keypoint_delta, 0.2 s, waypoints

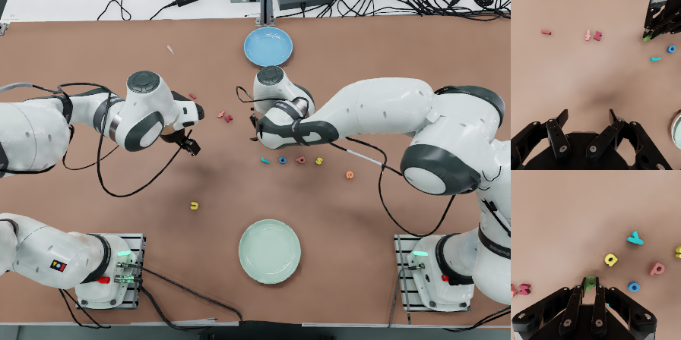R 9 1013 471, -3 100 -2, 73 0 -68, 23. L -262 909 390, 1 100 0, 85 -1 -53, 89. Camera 1040, -3 95 32, 100 3 0

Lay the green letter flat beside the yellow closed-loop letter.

R499505504523501491489501522 L500499499503500496496499501
